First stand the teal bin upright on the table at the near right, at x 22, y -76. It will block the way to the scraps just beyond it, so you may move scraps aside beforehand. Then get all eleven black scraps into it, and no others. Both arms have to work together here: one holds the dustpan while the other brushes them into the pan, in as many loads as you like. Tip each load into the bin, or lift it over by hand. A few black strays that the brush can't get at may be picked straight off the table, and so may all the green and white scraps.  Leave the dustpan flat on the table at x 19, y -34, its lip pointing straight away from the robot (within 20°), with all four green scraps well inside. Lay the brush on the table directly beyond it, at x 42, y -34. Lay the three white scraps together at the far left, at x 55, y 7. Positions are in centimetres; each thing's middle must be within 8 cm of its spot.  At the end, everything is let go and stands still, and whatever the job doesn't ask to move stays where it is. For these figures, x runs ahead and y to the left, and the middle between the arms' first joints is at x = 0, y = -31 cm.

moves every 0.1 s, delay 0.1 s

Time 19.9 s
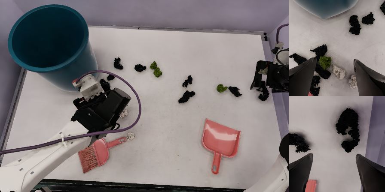C570 R623680323506596527599498486079 L456672305460561568584495554069

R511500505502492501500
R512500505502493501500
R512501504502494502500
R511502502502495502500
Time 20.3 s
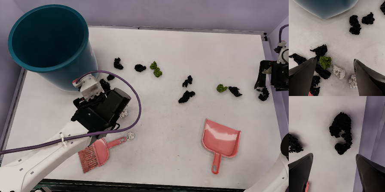C570 R626680324505596528600498491079 L456672305460561568584495554069

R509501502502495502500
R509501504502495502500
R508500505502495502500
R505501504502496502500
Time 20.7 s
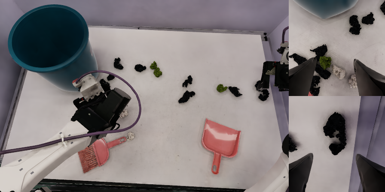C570 R629680324504596529600498493079 L456672305460561568584495554069

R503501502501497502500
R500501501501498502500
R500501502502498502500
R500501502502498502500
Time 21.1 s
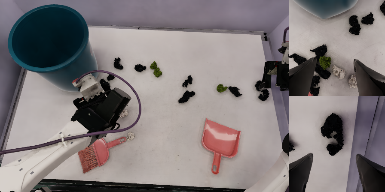C570 R630680324503596529600498494079 L457672305460561568584495554069

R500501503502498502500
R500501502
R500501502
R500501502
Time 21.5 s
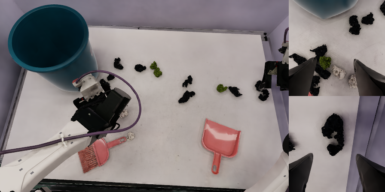C570 R630680324501595530600500495079 L457672305460561568584495554069

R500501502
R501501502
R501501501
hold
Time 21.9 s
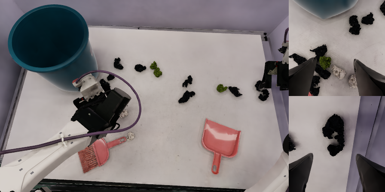C570 R630680324501595530600500496079 L457672305460561568584495554069

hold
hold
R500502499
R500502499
